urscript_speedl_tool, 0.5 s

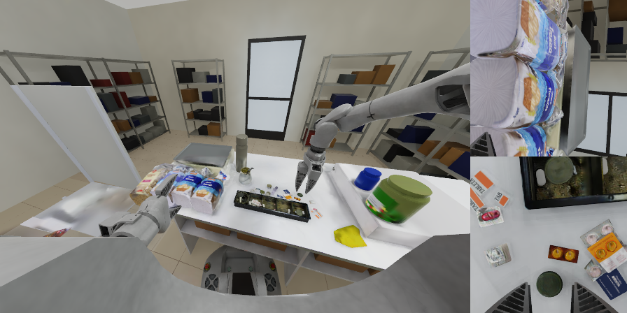R 345 525 486, -1 100 0, -94 0 34, 36. L -227 381 347, 1 36 93, -1 -93 36, 119. Base. Camera 568, -1 54 84, 100 1 0

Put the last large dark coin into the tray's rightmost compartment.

speedl(in_tool([0.001, -0.002, 0.015, 0.00, 0.01, -0.01]), a=5) # right
rq_move(178) # right
speedl(in_tool([0.000, 0.000, 0.000, 0.00, 0.00, 0.00]), a=5) # left
rq_move(2) # left
set_base([0.000, 0.000, 0.000])
